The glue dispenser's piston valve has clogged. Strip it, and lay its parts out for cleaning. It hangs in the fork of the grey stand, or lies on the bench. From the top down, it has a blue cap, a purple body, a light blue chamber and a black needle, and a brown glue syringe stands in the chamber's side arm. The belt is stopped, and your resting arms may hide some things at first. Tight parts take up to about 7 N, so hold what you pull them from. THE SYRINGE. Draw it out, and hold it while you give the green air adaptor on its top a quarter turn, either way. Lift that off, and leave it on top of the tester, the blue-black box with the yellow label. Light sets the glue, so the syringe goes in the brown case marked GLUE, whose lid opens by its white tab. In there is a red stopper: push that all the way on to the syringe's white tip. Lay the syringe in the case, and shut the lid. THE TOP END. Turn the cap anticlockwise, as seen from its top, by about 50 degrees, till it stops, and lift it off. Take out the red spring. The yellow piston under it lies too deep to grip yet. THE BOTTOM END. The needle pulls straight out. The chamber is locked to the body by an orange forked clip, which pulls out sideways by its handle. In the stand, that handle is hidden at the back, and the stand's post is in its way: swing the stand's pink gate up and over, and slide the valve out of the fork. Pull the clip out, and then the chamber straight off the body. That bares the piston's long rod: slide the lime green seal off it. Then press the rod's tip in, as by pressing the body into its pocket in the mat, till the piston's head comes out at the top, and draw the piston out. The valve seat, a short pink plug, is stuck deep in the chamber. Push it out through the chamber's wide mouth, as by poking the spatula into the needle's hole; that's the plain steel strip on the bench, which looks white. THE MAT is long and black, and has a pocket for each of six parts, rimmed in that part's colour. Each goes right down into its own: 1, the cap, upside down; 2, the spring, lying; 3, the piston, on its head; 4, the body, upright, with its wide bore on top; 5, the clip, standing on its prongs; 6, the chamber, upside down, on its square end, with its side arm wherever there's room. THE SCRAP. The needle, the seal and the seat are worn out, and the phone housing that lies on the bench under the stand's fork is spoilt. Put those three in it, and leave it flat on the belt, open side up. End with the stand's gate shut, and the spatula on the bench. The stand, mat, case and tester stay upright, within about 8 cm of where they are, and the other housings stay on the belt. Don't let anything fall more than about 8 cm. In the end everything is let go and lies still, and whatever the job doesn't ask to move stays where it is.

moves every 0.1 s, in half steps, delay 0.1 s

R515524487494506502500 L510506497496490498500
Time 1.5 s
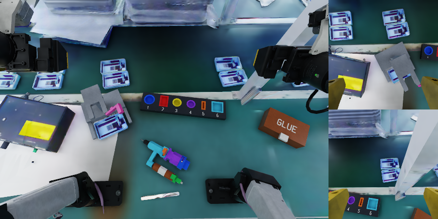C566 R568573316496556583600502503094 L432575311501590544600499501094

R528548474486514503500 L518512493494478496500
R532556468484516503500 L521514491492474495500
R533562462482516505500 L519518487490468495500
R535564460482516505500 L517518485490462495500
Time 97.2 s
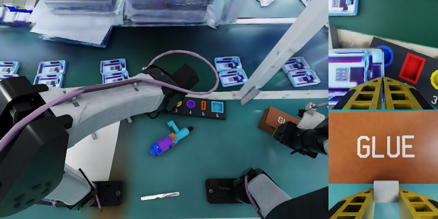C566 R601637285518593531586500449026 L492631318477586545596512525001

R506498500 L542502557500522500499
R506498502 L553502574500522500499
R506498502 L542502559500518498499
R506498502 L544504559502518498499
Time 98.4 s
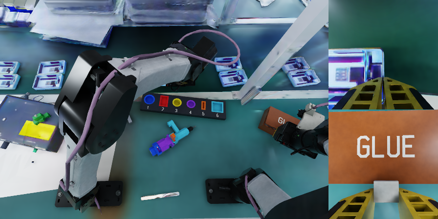C566 R601637284518593531586501450026 L512635343488585551599510506001

R504496502 L530514536505508492499
R504496504 L531512538507506492499
R504496504 L524520532505506492499
R504496504 L516524523504504494499
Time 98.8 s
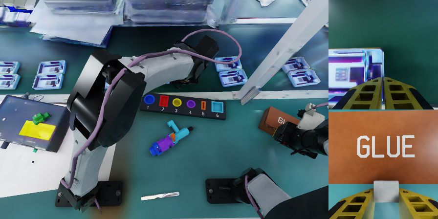C566 R601637284518593531586501450026 L516638347491585551600508504001

R504498502 L513526519502504496499
R504498502 L511518517504504496499
R504498502 L509518515502504496499
R504496502 L507518515504504496499
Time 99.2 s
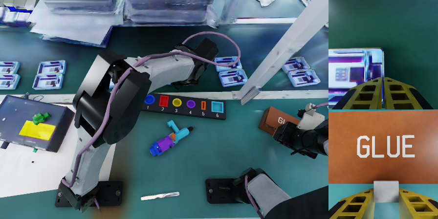C566 R601637284518593531586501450026 L517641348492585552600508503001

R504498502 L507522513
R504498502 L503528512
R504498502 L501530508
R504498502 L500528506
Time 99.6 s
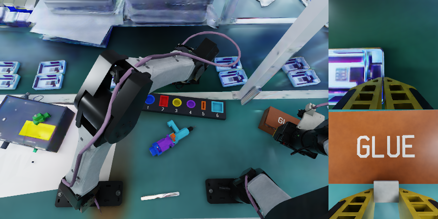C566 R601637284518593531586501450026 L518641349493584553600506503001

R502498502 L498524504
L496520502
L496520502
L496520502
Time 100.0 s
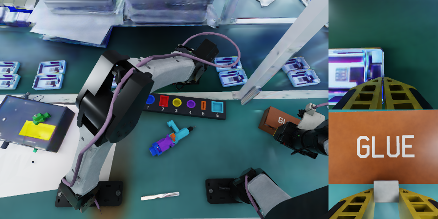C566 R602637284518593531586500450026 L518642349493584553600506503001

L496516502
L498510504
L500504502
hold
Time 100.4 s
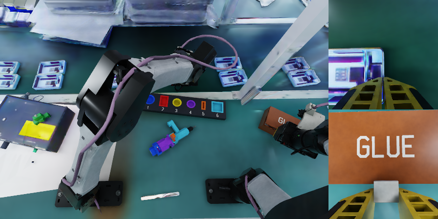C566 R602637285518593531586500450026 L518644350494584553600507502001

hold
hold
hold
R500498500500500500520 L500500498498500500515
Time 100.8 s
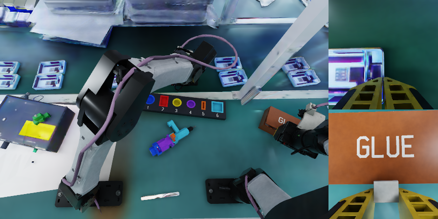C566 R602637285518593532586500450026 L518644350494584553600506502001

R500498500500500500520 L500500498498500500515
R492502495498498504512 L500500498498500500512
R481510487493498510500
R477512484493498512500
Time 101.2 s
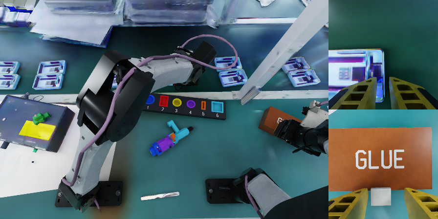C566 R605636287523591535586497449045 L518644350494584553600506501015

R477512484493498512500
R473496482493500512500 L498470498
R469482482495500510500 L498440498
R471466484497500508500 L500410500
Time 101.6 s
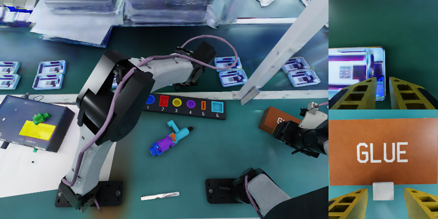C566 R603636285520592532586499449045 L517645349493585552600507501015

R479466489 L502404504504500496500
R464482494495502508500 L500412502506500494500
R448498496491506511500 L498424498506502494500
R426508499487512515500 L498436498508502495500
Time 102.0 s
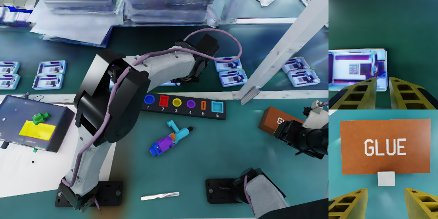C566 R598631284519593532587499450045 L517638349492586550600509501015

R414512496485518517500 L498442496508504495500
R422516491485522517500 L496446496509504493500
R421520485483528517500 L493446489509506493500
R419524483481532517500 L493444489509508493500
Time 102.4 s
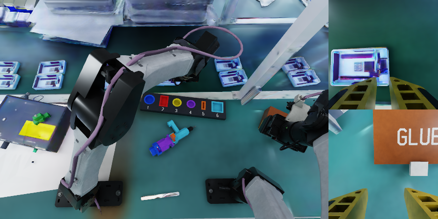C566 R587630287515594529586503449045 L516636347493586550600509500015

R413524484479532517500 L493440489511508493500
R413524482477534516500 L493436489513510491500
R417524480477536514500 L491434487513512489500
R421520485477538512500 L489434485513514489500
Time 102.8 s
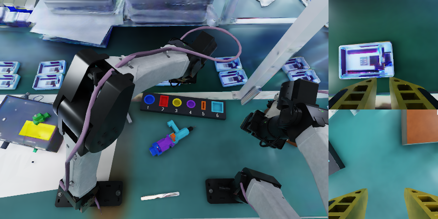C566 R572632288508597521583505444045 L514633344495586551600509496015

R423514489481538511500 L489432485513514489500
R424508495483538511500 L489434483513516489500
R424506499483538511500 L489436481513516489500
R424506501483536511500 L489438481513516489534
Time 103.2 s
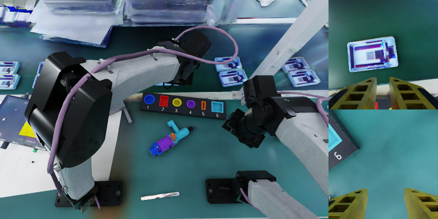C566 R556634288503599511575505434045 L510627339501585552599507488015

R418508500483534511500 L489438481513516489534
R416508498483534513500 L489438481513516489518
R414508500483534513500 L489438479513516491500
R412508502483532515500 L489438479513516491500
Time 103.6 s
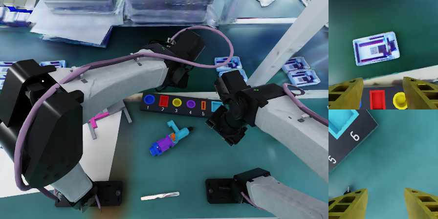C566 R543635289499600503568503426045 L507622335506584553598505481049

R412508504483530513500 L489440479513516491500
R410508504483530515500 L488442477513518489500
R440506500487524509500 L493452487513512491500
R468504496492518505500 L500460496511508491500
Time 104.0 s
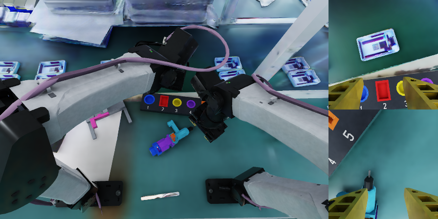C566 R530636290492600498561503421045 L505618331510583554597504475049

R492504493494512502500 L506468504511506493500
R499504492494508500500 L506474504509504493500
R501504492494504498500 L506474504509502493500
R501504492494502498500 L504474504509502493500
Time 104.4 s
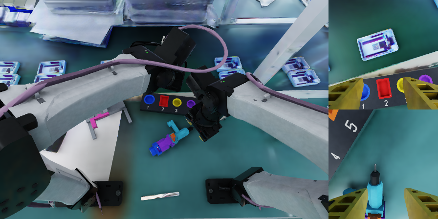C566 R528636291489599498556504417045 L505617331512583555596504473049

R503504492 L504474504509500493500
R502502494 L502478502506500494500
R502502494 L502488502
R502500496
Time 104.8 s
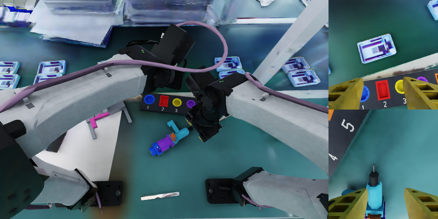C566 R528636290490599496555502417045 L505613331515580558596502473049

L500504500
L500504500
L500504500
L500504500
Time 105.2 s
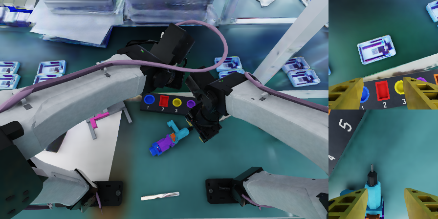C566 R528636290491599495555501417045 L505613332515580558596501473049

L500504500
L500504500
L500504500
L500504500
L500504500
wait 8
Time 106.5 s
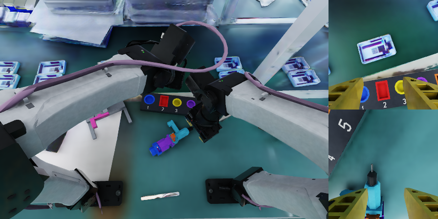C566 R528636290491599495555501417045 L505614331515580558596502473049

hold
L487478481502510498500
L474458464504518496500
L467446454506522496500
L462430445508526495500
L464430441508530495500
